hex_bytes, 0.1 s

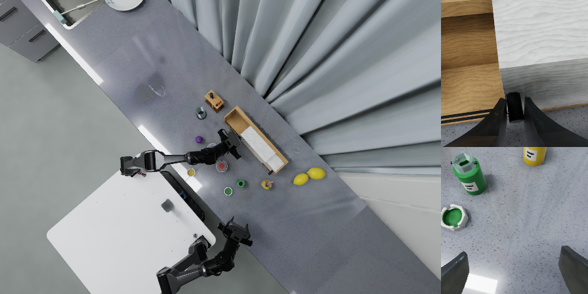R 88 1158 -245, 33 74 58, 87 0 -49, 69. L 89 1219 160, 63 64 43, 58 -2 -82, 14. Camera 1299, 0 100 10, 100 0 0

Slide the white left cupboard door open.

800800800800800800543806837803800800800FFF
